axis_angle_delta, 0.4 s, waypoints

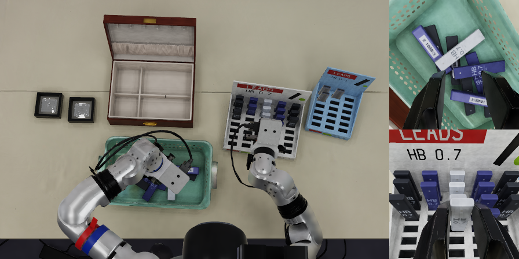R 386 -134 120, 89 -13 -44, -14 -99 1, 20. L 249 113 105, -9 -22 -97, -79 61 -7, 34. Camera 1 35 1367, 28 1 -96, 3 -100 0

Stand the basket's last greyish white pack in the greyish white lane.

right position: 0.1 0.1 0.0; rotation: 0.50 -0.37 0.78 1.0; gripper: 0.7
left position: -1.7 -0.9 -2.8; rotation: 0.22 -0.23 -0.95 33.8; gripper: 3.4
